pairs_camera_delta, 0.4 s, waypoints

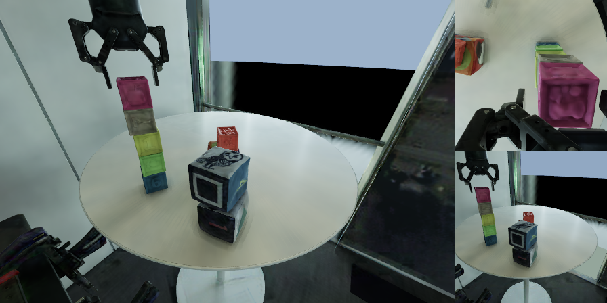R -188 -133 354, -2 87 50, -88 22 -42, 80. Camera 324, 3 -87 -49

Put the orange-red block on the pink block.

position x=+45 y=-64 z=-17 rotation rx=-0.4 ry=+0.3 rz=+0.7 grip=-1
